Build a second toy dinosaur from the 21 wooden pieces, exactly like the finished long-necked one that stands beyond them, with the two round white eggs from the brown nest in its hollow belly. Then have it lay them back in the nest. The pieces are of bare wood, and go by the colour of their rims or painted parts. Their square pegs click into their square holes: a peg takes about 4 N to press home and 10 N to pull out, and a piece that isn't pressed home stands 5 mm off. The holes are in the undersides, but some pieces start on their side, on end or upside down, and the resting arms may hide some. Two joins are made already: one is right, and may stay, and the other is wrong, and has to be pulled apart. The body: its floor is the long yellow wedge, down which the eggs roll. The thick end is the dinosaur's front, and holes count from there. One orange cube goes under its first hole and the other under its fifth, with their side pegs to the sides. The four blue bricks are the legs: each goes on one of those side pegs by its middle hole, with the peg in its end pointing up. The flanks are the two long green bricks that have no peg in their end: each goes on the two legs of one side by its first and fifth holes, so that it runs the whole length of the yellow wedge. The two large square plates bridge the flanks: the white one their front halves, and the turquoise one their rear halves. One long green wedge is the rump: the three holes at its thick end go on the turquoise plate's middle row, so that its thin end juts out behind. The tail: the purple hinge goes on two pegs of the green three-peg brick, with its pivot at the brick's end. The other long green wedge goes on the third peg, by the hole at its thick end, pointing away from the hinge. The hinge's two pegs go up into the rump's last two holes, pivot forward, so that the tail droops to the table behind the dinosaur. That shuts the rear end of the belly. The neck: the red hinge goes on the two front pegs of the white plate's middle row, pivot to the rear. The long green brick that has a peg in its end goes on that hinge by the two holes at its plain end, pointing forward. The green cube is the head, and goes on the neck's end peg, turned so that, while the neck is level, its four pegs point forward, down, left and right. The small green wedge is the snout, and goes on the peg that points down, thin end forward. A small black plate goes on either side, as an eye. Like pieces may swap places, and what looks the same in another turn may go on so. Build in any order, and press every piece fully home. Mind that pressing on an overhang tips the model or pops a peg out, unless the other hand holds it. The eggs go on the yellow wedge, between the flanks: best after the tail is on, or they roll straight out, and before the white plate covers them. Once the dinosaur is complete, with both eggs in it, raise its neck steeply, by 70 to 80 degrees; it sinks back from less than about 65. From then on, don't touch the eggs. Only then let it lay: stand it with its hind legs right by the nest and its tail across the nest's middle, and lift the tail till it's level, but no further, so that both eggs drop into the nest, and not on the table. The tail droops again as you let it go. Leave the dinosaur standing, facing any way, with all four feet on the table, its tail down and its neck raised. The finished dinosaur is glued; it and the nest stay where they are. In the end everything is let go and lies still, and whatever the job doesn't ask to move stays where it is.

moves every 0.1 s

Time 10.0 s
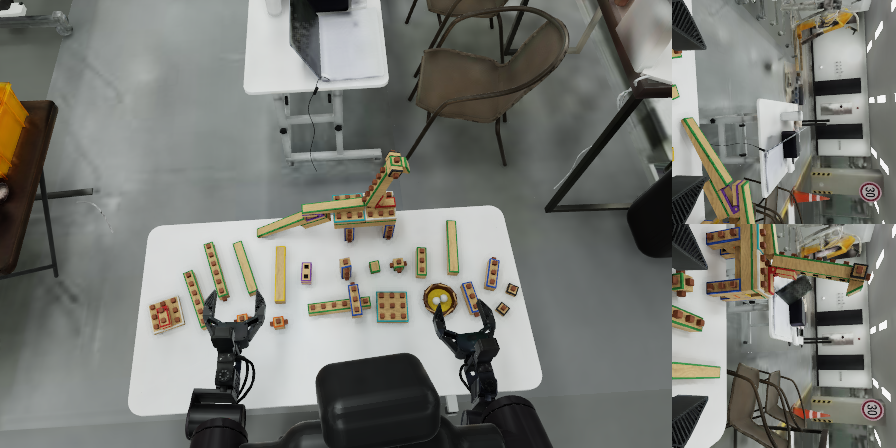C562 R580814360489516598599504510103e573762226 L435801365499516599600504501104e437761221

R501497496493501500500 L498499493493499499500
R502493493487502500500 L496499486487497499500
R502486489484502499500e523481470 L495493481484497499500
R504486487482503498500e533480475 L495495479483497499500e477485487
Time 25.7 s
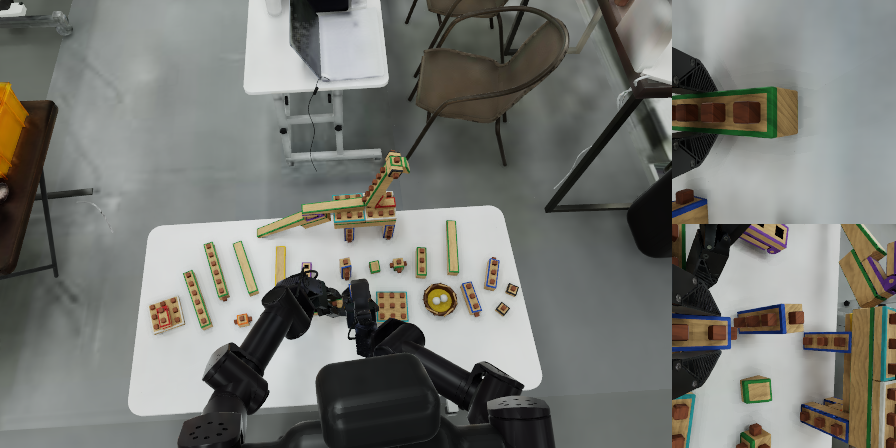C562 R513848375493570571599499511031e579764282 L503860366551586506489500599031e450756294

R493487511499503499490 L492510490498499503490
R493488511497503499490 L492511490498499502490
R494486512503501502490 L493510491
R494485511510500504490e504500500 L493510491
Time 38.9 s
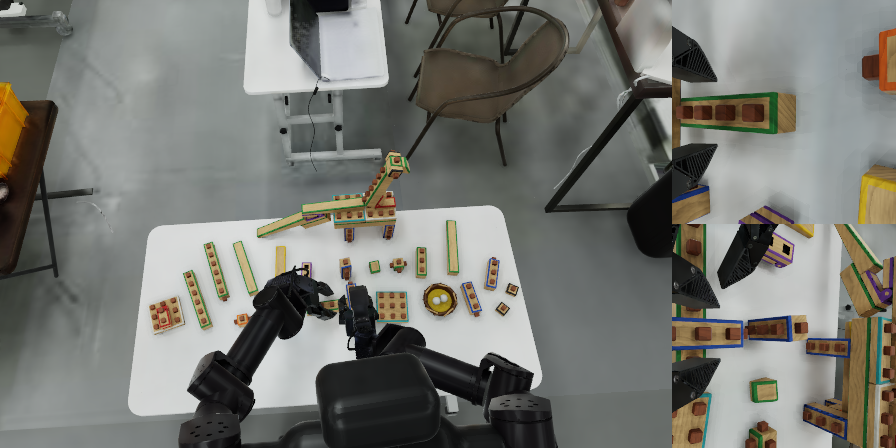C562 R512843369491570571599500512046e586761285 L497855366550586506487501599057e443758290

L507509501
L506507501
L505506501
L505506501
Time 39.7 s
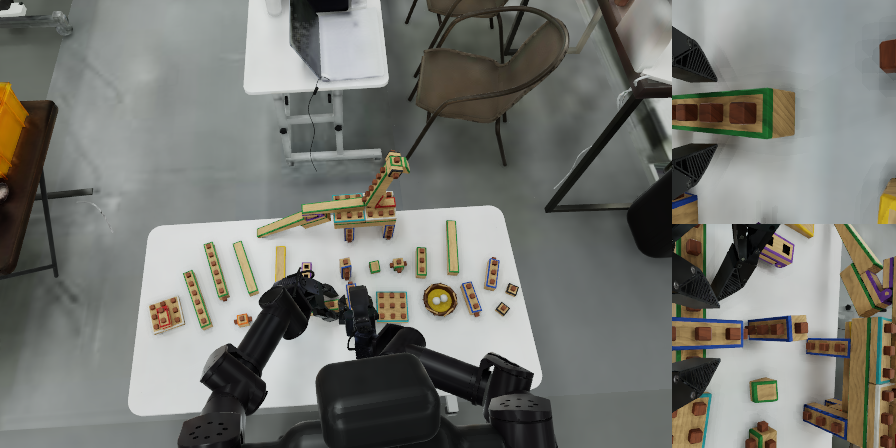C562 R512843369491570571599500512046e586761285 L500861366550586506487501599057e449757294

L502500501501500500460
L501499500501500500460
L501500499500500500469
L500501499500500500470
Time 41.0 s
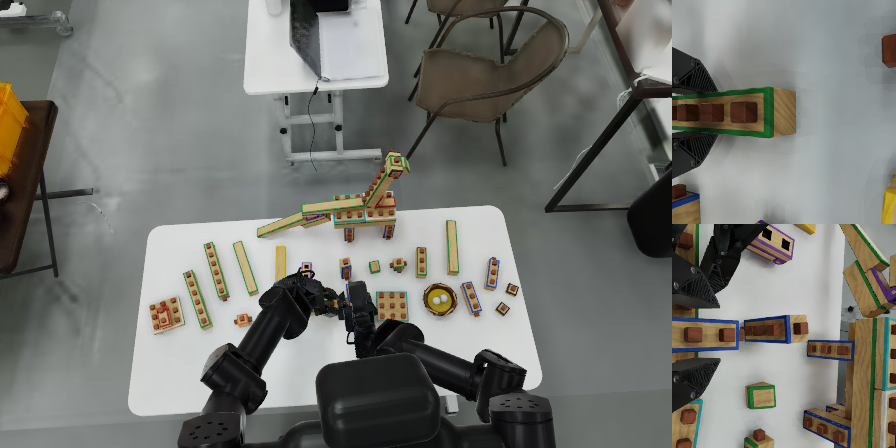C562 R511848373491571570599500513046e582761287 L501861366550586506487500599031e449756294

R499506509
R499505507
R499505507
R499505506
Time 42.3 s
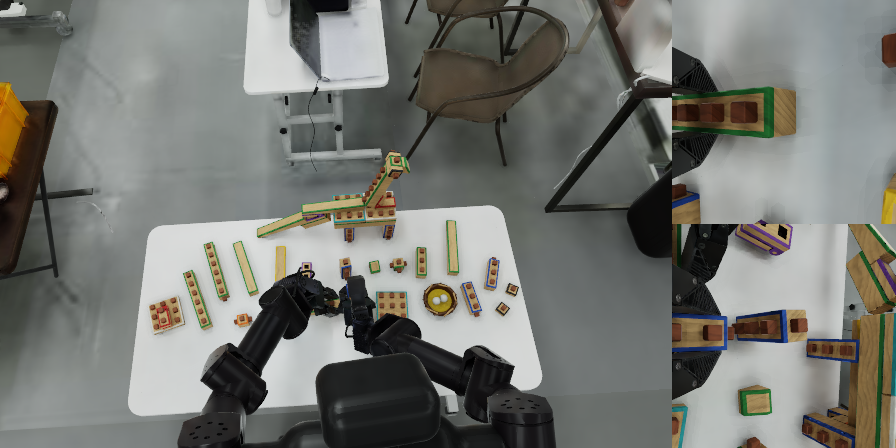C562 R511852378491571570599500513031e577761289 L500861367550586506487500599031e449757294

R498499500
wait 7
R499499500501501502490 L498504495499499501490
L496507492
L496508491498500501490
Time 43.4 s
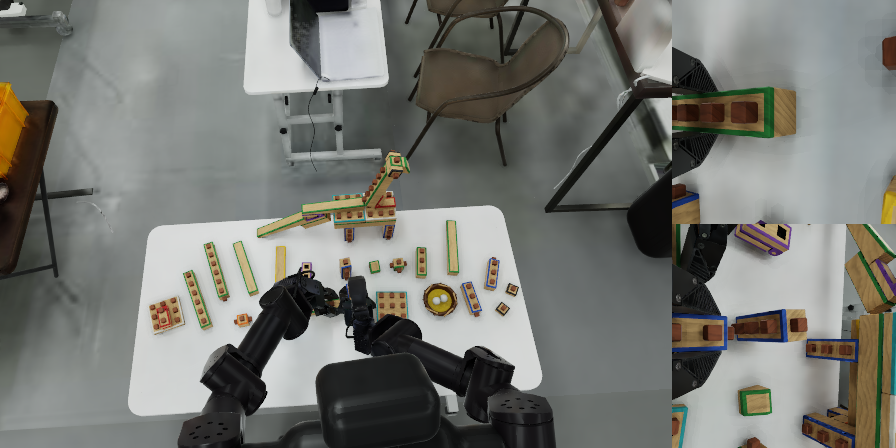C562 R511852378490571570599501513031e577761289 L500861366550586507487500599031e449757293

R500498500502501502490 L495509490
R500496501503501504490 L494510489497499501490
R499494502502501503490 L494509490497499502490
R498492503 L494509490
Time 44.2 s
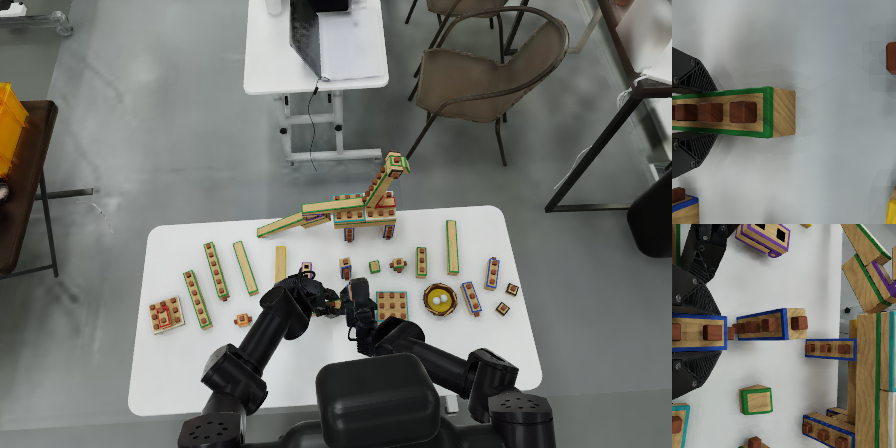C562 R511851377489570571599502513031e579762288 L501861366550586506487501599032e450757294

R497488507502504501490 L492509492
R496488507503503502490 L492509492
R495488508503500502490 L491508493
R495489508502499502490e503497506 L491508493
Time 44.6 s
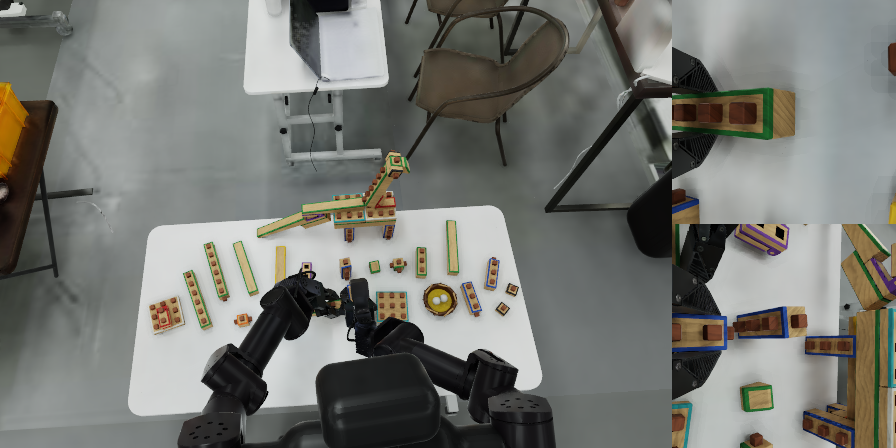C562 R512851377490570571599502512031e579762288 L501861366550586505487501599032e450757294

R495489508502500502490e502497507 L491509493
R495489509503500502490 L491509493
R495489509503500502490 L491508493
R495489509503500502490 L491508493
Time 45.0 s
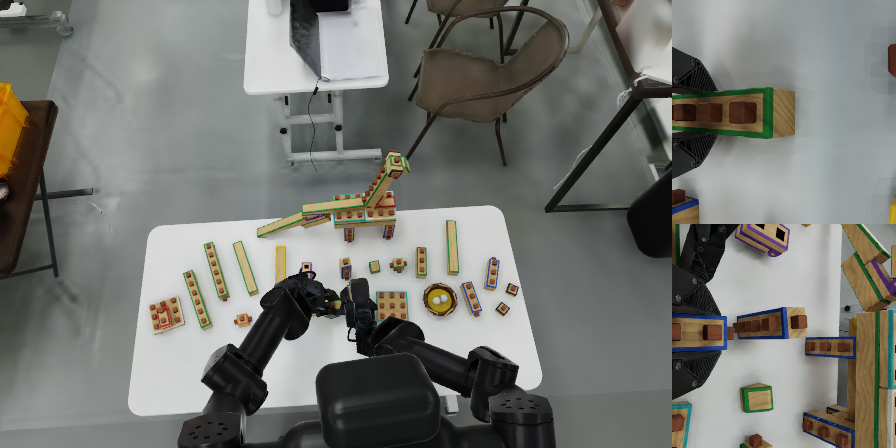C562 R511851377489570571599502512031e579761289 L501861365550586505487501599032e450757293

R496489508503501502490 L491508493
R496489508503501502490 L492508493
R496490508 L492509493
R496490509501500500490 L492509493
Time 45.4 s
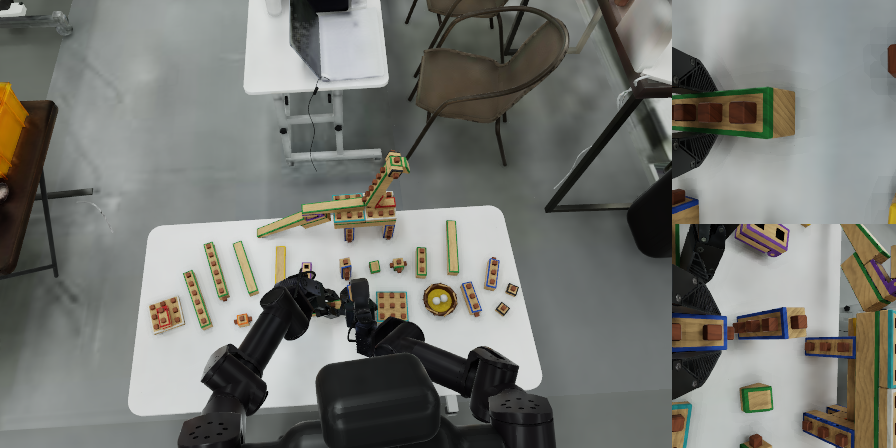C562 R511851377489570571599502513031e579761289 L501861365550586505487501599032e450757293

R497491509500499498490 L491508493
R497491510500498497490 L491508493
R498492509500498497490 L492508493
R498492509499498496490 L492508493
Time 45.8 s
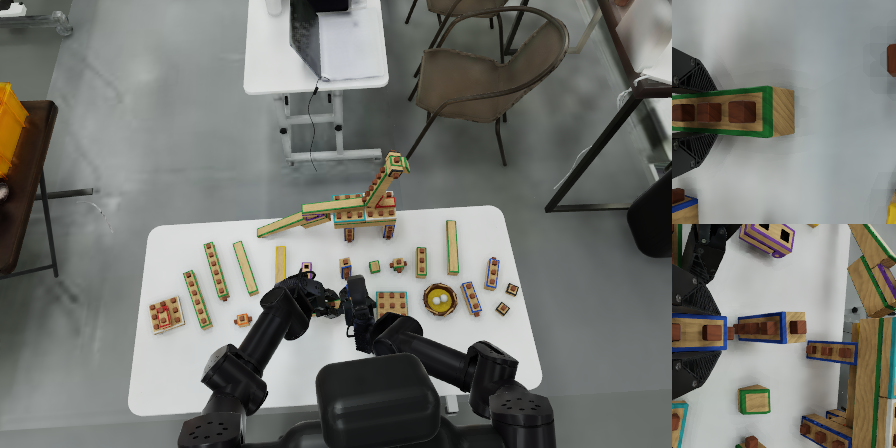C562 R511851377491572568599498516031e579760291 L501861366550586506486501599032e450757293

R498493509497498496490 L492508493
R498492509502499499490 L492508492
R499490508508501502490 L492508492
R499492506506501502490 L492508492
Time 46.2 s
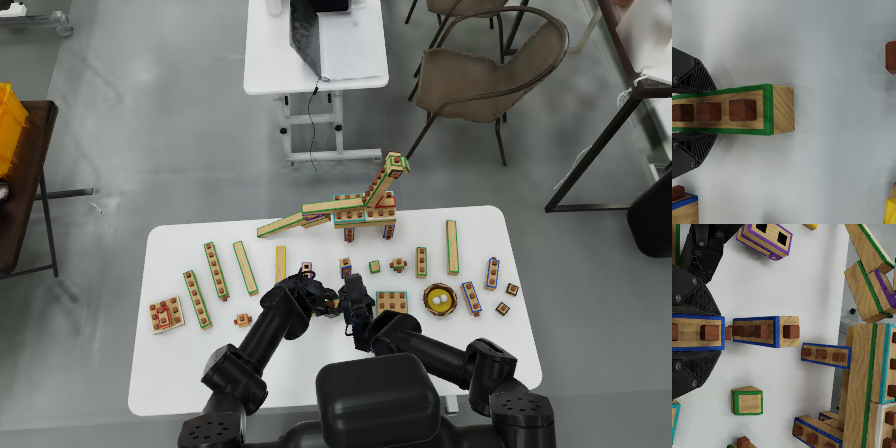C562 R510849378491571570599496517031e579760292 L501861366550586506486501599032e450757293

R500497504500501501490 L493508491
R500496506 L493508491
R501495506 L493508492
R501495506 L493508492
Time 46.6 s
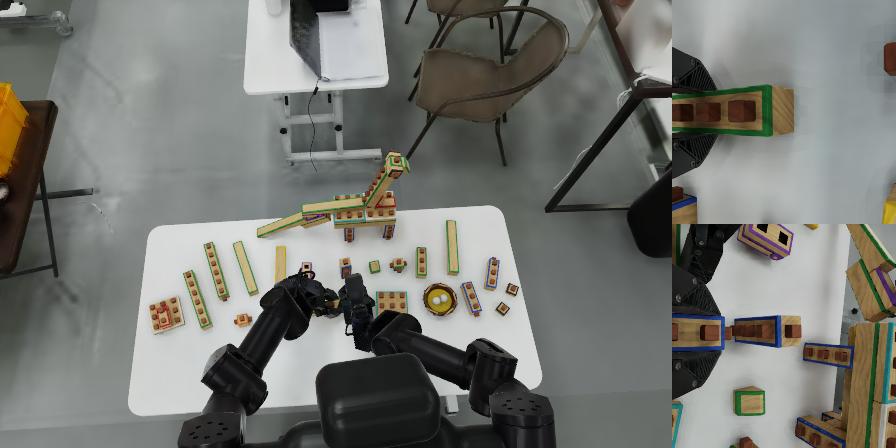C562 R510850378491572569599497516031e579760292 L501861366550586506486501599032e450757294

R500495506 L493508492
R500495506 L493508492
R500495506 L493508492
R500495506 L493507492
R500495506 L493507492
R500494507501502500490 L493508492
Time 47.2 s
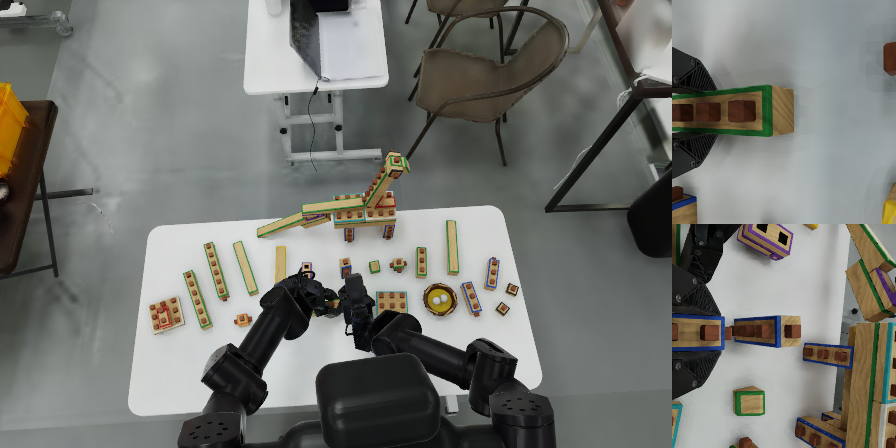C562 R510850378491572569599497516031e578760292 L501861366550587506486501599032e450757294

R500494507501503500490 L494508491
R499493507501504501490 L494508491
R499492508502504501490 L493508491
R499493507502504499490 L494508491
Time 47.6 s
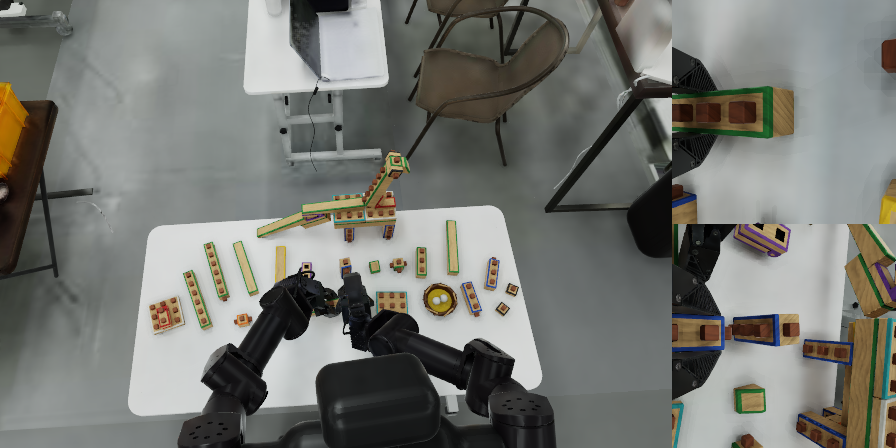C562 R510849378494572569599496513031e577760292 L500861366550587507486501599031e450757294

R500494507502504498490 L494508490
R500494507501502502490 L494508490
R501494507501501507490 L495508490
R501494507501501504490 L495508490
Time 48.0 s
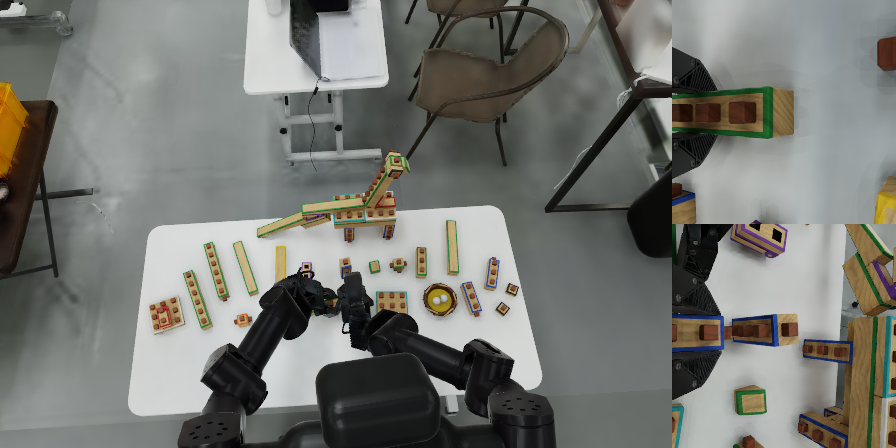C562 R510849378493573568599499512032e577760292 L500861367549587507486500599031e450757294

R502494506502501499490 L496507489
R501494506 L496507489
R501495506 L496508489
R502495506 L496508489
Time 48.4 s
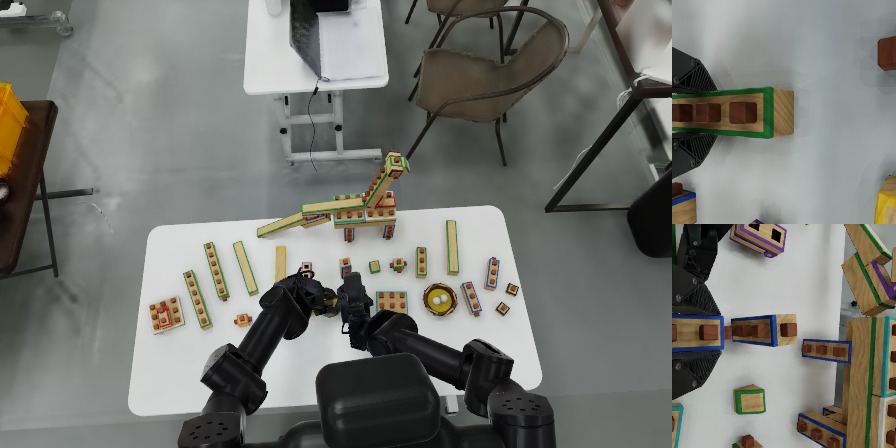C562 R510849378494572569599498512032e577760292 L500861367549587507486500599031e449757294

R502495506 L496508489
R502495506 L496508489
R502495506 L496508489
R502495506 L496508489
R502495506 L496508489
R501496505501500499490 L496508489
R500496504501498498490 L496508489
R499496503500498498490 L496508489
R498497503500497498490 L496508489
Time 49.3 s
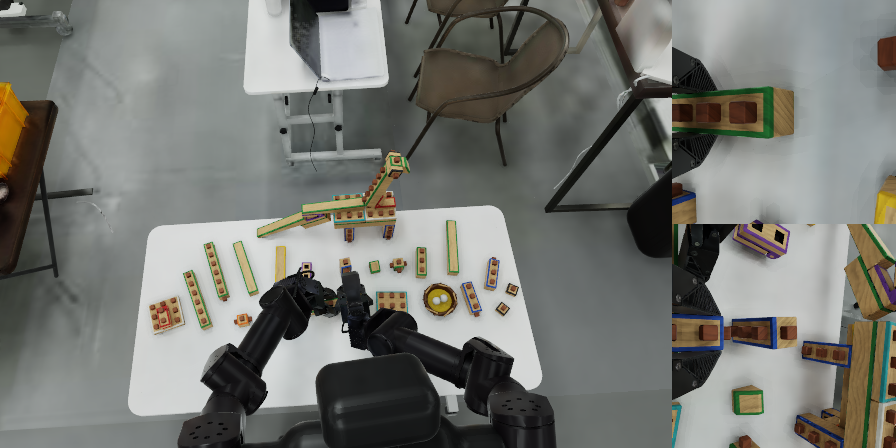C562 R510849378494573568599495514031e577759293 L500861367549587507486500599031e450757294

R498498503499497498490 L496508489
R498498503497497498490 L496508489
R498497502501499499490 L496508489
R499495502507500501490 L496508489
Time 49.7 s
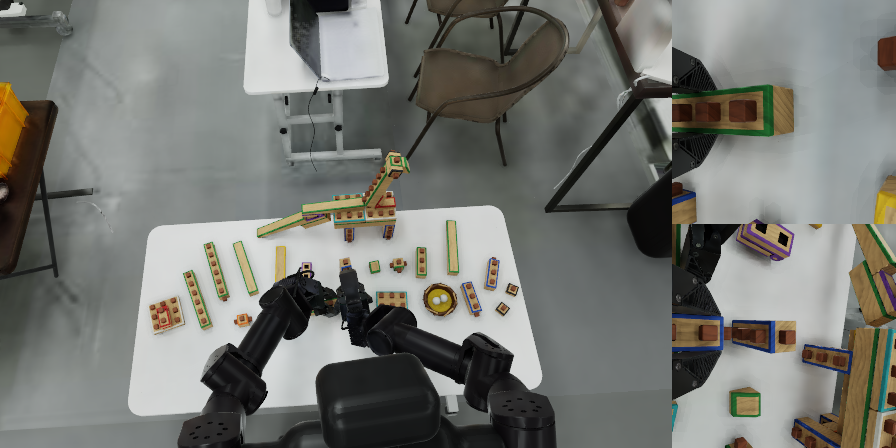C562 R509849379493573568598493517031e577759294 L500861367549587507486500599032e450757294

R499497501504501501490 L496508489
R500499501499500501490 L496508488
R499499502 L496508489
R499498502 L496508489
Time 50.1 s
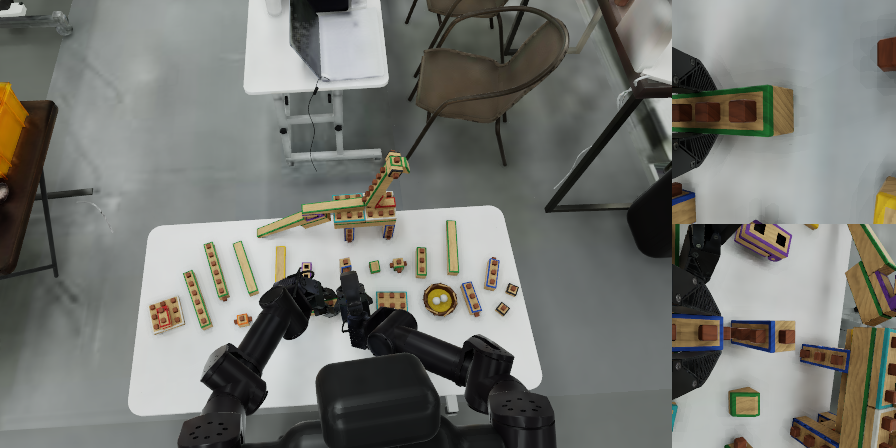C562 R509849379493573568598494517031e577759294 L500861367549587507486500599032e450757294

R499498502 L496508489
R499498502 L496508489
R499498502 L496508489
R499498502 L496508489
R499498502 L496508489
R499498502 L496508489
R500498502500502500490 L496508489
R501498502501503501490 L496508489
R501498502501504501490 L496508489
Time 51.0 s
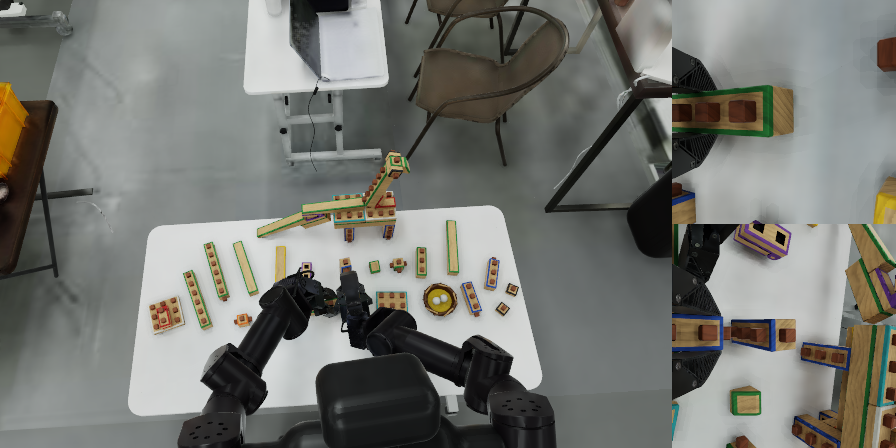C562 R509849379494573568599494515031e576759293 L500861367549587507486501599032e450757294

R501498502501504501490 L496508489
R501497503501504500490 L497507489
R502497503502504498490 L497507489
R502497503501502502490 L497507489
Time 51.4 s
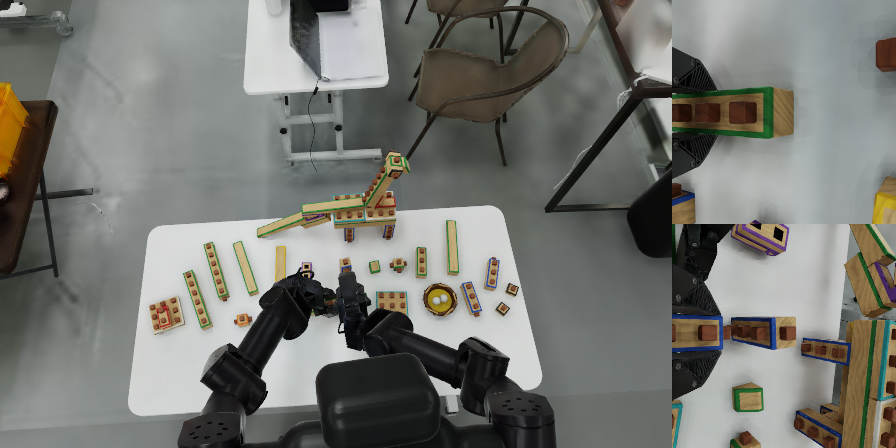C562 R509849379497573569599493511032e575760293 L500861366549587507486500599031e449757294

R502498503500501506490 L497508489
R502498503500501503490 L497508489
R502498503501501499490 L497507489
R502498503 L497507489
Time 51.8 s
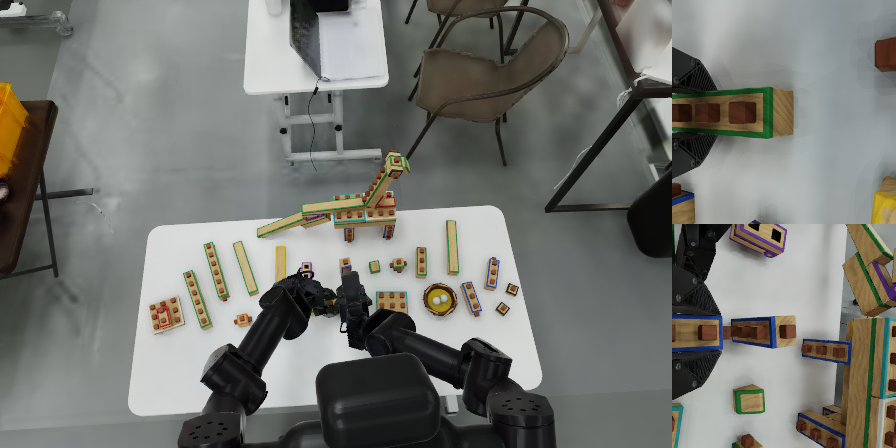C562 R509849379495573568599496511032e576760292 L500861366549587507486500599031e449757294

R502498503 L497507489
R502498503 L497507490
R502498503 L497507490
R502498503 L497507489
R502498503 L497507489
R502498503 L497507490
R502498503 L498507490
R502501501501500500490 L499505492498501500490
R503503500501500501490 L500503494
R503504500 L500503494
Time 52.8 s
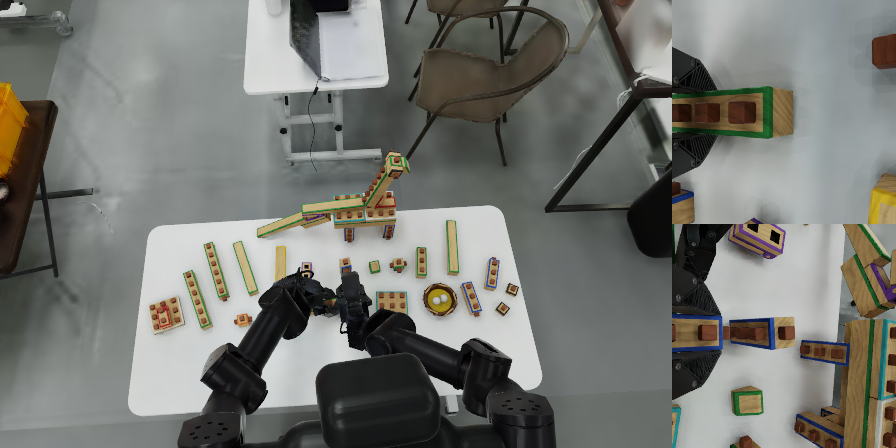C562 R509849379494572569599497512032e576760292 L499861367549587507486500599031e450756294

R504506498501499502490 L502502494499501499490
R504509496 L504500496
R505509496 L504500495
R505510494499500501490 L505499496
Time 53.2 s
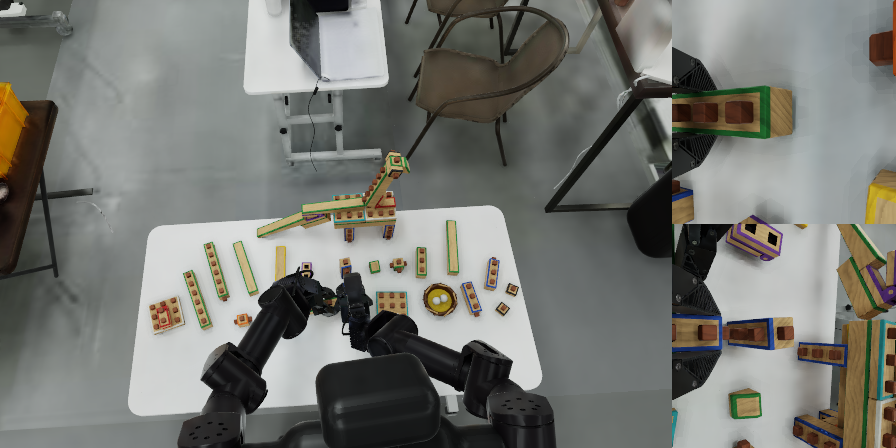C562 R509849379491570571599499513031e576760292 L499861367549587507486500599031e450756294

R505511493 L506497497500501499490
R506511493 L507497497
R506510493 L507498497
R506509494 L507498497
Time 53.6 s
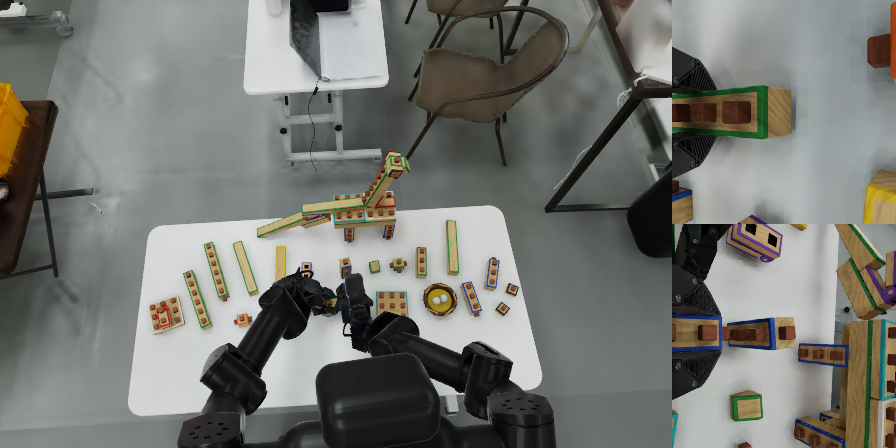C562 R509850379490570571599501513031e576760291 L499861367548587507486500599031e449757294

R506509494 L507498497
R506509494 L507497497
R506509494 L507497497
R506509494 L507498497
R506509494 L507498497
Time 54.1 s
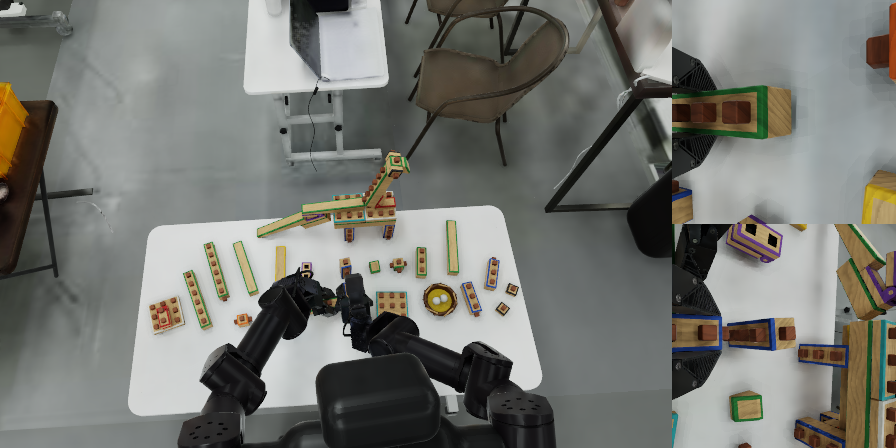C562 R509850379490570571599501513031e576760291 L499861367548587507486500599031e449757294

R506509494 L508498497
R505510492 L504499499
R505511490497500499490 L500500500500500500490
R505511490497499499514 L500500500500500500517
R505510490497499499508 L501500499500500500517
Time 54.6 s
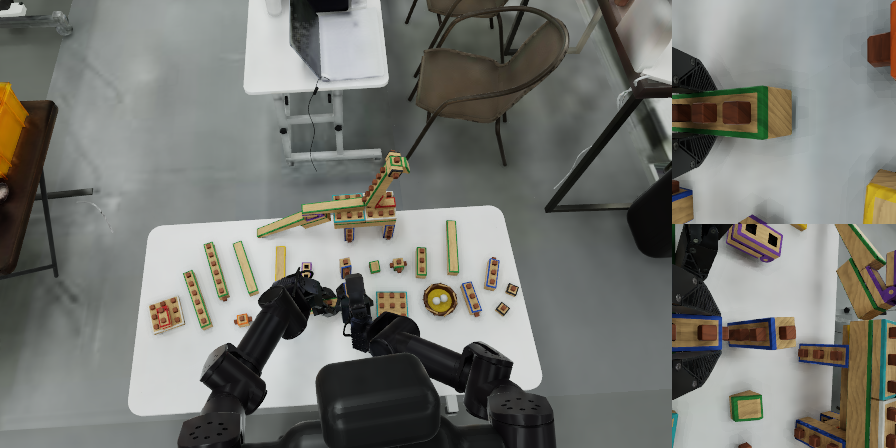C562 R509850379490570571599501513032e576760291 L499861367548587507486500599032e449756294

R504510490498500499507 L500500500500500500515
R504510491 L500499500500500500507
R505511490497500499500
R505511490497500498500
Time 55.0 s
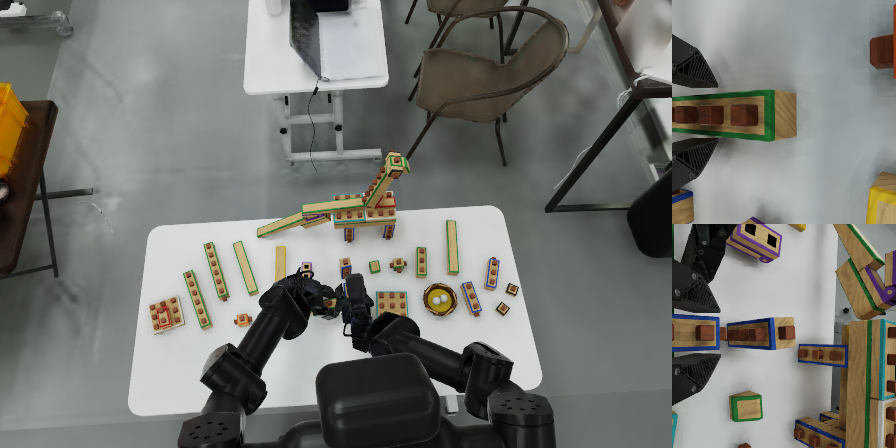C562 R509850379489570571599501513038e577760291 L499862367548587507486500599047e449757294

R505511490497500498500
R504511491
R506496476 L492486500500500500510
R508481462 L485473499500500500510
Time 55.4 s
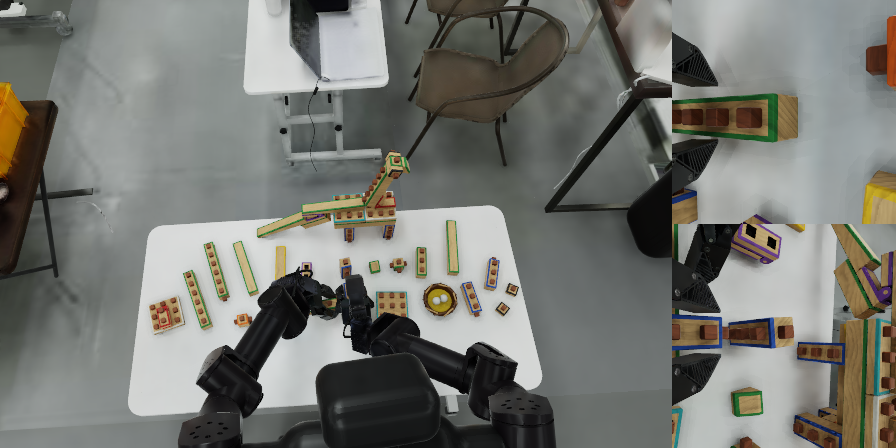C562 R509845376491570571599501512038e580760290 L497858366548587506486501599052e446757292

R509479449 L481467500501499499508
R510484442497498499500 L482467499501499498500
R507503454497498499500 L490480499
R506518470496498498500 L496493501
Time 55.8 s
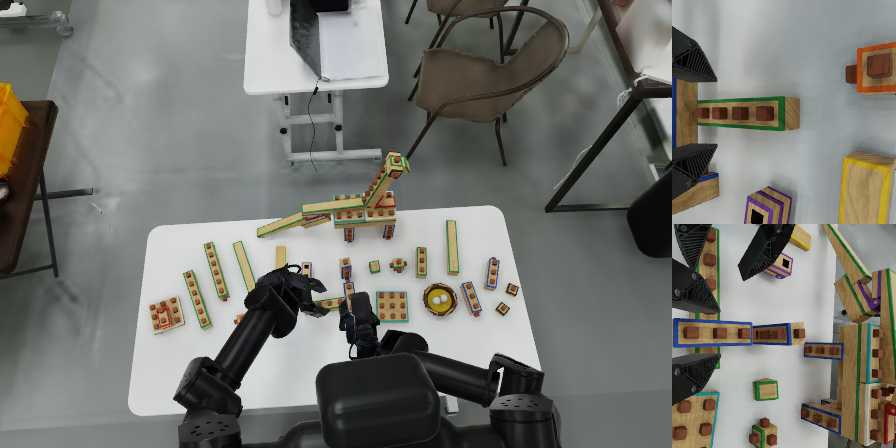C562 R511838362489570571599501514038e591760284 L492848366549587507486500599057e437759286

R505522480496499498500
R505519483497499498500
R504518483497499498500
R503517484497499499500
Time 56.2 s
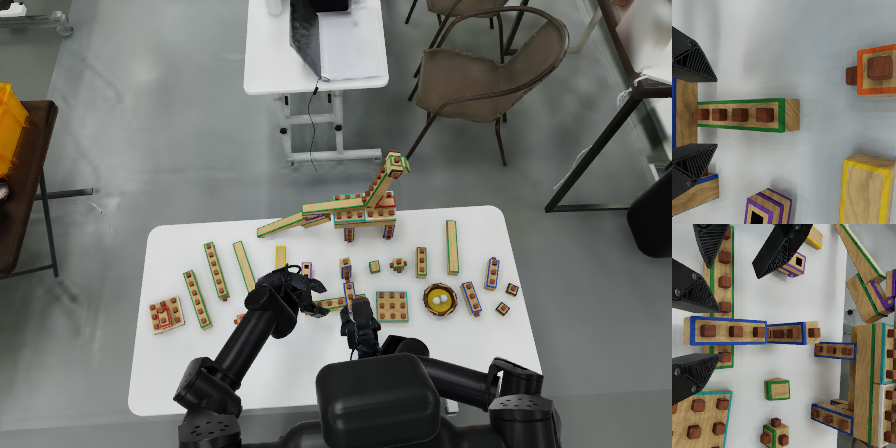C562 R512841360489570570599501514038e591761282 L492848366549587507486500599057e437759286

R503517485497499499500
R504518484497499498500
R503516485497499498500
R503513487497499498500
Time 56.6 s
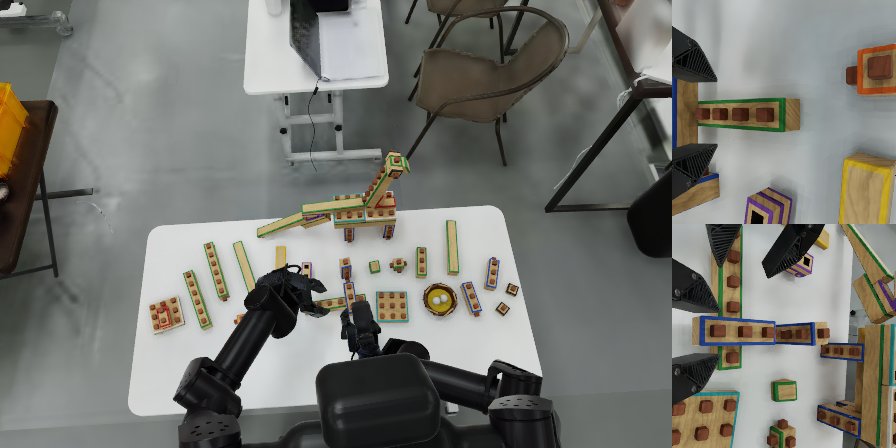C562 R512843358489571570599501515038e591761282 L492848366550587507486500599057e437759286

R503511489
R503510489e500503493
R503510489
R503510489
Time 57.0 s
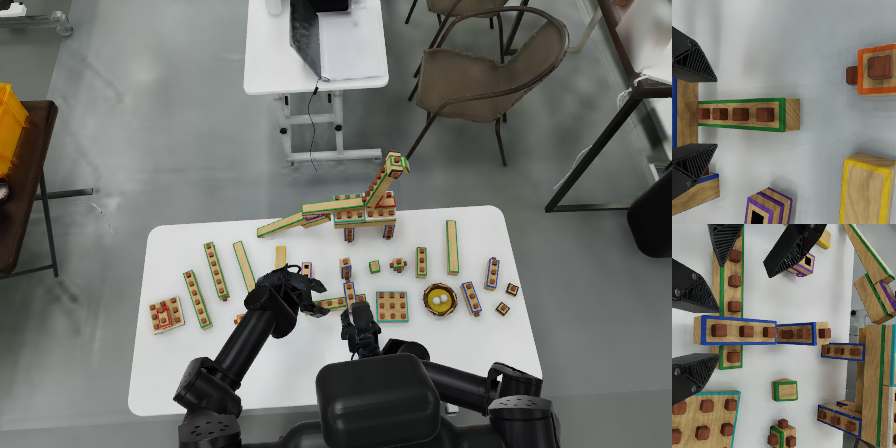C562 R512844358490571570599500515038e591761281 L492848366550586507486500599057e437759286

R502510489
R502509490
R502507493
R502507493
R502507493
R502507493
R502506494
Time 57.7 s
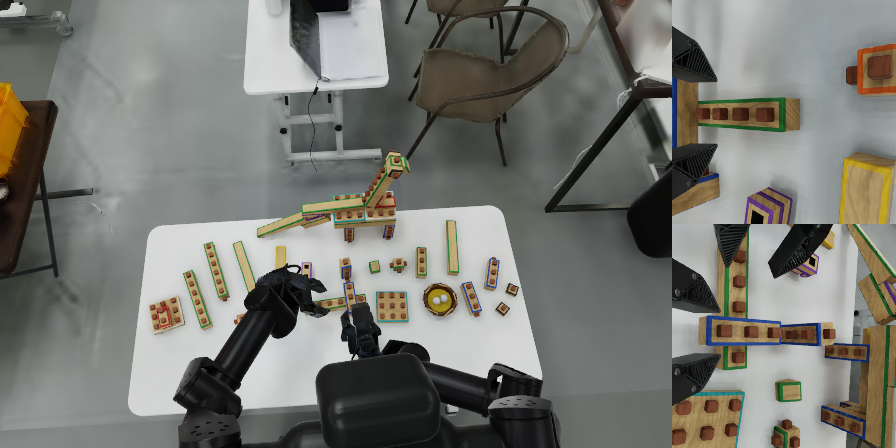C562 R512844357490571569599500515038e591762280 L492848366550586507486500599057e437759286

R502506494
R502505495
R502505495
R502505495
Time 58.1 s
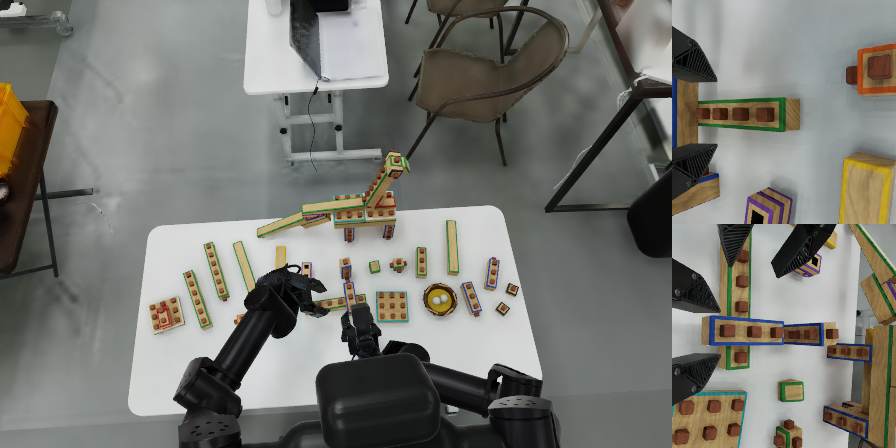C562 R513845356490572569599500515038e591762280 L492848366550586507486500599057e437759286

R501504496
R501502498
hold
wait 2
L506510501
